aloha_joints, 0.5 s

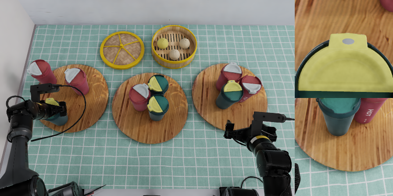R joints -5 46 -41 -1 49 1, 229 -316 223, 67 -10 -74, -9 -99 5, 99. L joints 18 81 -56 -5 49 13, 304 396 134, 37 5 -93, 15 -99 0, 99. Camera 6 1 969, 39 2 -92, 2 -100 -1
[0.312, 1.412, -0.981, -0.096, 0.858, 0.236, 0.99, -0.085, 0.800, -0.717, -0.017, 0.854, 0.021, 0.99]

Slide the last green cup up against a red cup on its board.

[0.312, 1.423, -0.981, -0.096, 0.855, 0.245, 1.00, -0.085, 0.800, -0.717, -0.017, 0.854, 0.021, 1.00]
